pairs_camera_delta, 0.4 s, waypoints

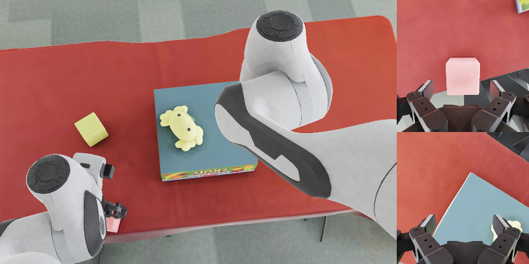R 124 -36 863, 1 38 93, -80 56 -22, 85. L -236 191 900, 1 38 92, 98 16 -8, 85. Camera 1001, 0 -38 -93

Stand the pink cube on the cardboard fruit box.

R: position x=+126 y=+26 z=-50 rotation rx=-0.1 ry=-0.4 rz=+0.0 grip=+1 | L: rotation rx=+0.0 ry=-0.2 rz=+0.2 grip=+1
